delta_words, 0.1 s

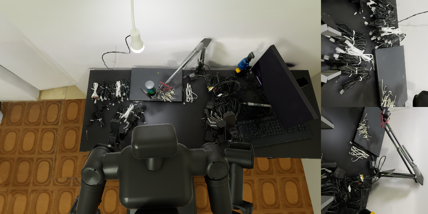R 291 1132 300, -23 58 78, 95 -1 30, 107. L -251 1280 285, 13 67 73, 98 1 -18, 66. Camera 1389, -1 96 29, 100 1 0

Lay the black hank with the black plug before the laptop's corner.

L right 32 down 11 away 27 tipnear 6 cw 6 tipleft 2 close 27
